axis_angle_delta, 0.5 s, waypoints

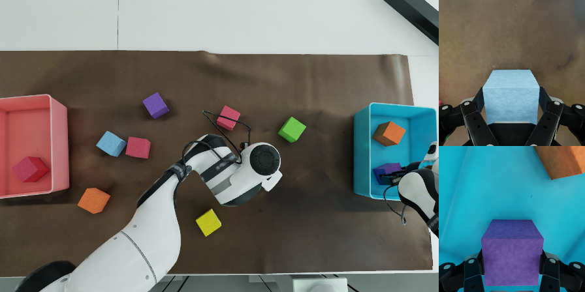R 474 -615 47, 0 -1 -100, 37 -93 1, 61. L 503 -95 35, 1 0 -100, -100 -5 -1, 79. Camera 461 16 899, 13 -3 -99, 0 -100 3

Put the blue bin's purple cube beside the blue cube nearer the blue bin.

right rotation: -0.03 0.79 -0.61 0.6; gripper: 2.1
left rotation: 0.65 0.45 -0.62 0.3; gripper: 8.8
